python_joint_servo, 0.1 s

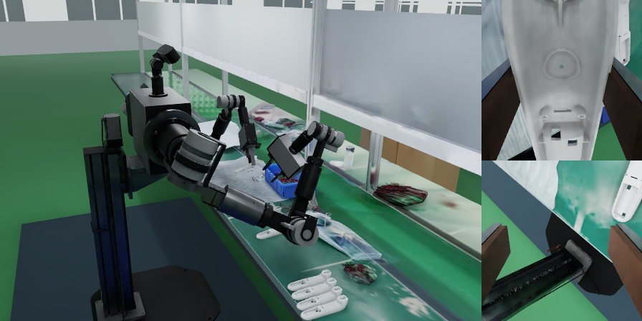R joints 152 -73 -103 -94 97 126 47, 357 -235 213, -24 63 -74, 32 -67 -67, 50. L joints -131 -100 143 -113 -49 107 -79, 400 29 156, -4 -54 -84, -12 -83 54, 34. Camera -337 -1654 842, 35 87 -34, 93 -38 0
right.servo_j([2.650, -1.274, -1.802, -1.643, 1.692, 2.208, 0.828])
right.gripper.move(0.050)
left.servo_j([-2.291, -1.749, 2.489, -1.976, -0.847, 1.864, -1.381])
left.gripper.move(0.034)

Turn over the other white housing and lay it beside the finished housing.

right.servo_j([2.630, -1.341, -1.732, -1.544, 1.726, 2.086, 0.670])
left.servo_j([-2.268, -1.715, 2.422, -2.016, -0.893, 1.639, -1.236])
left.gripper.move(0.023)
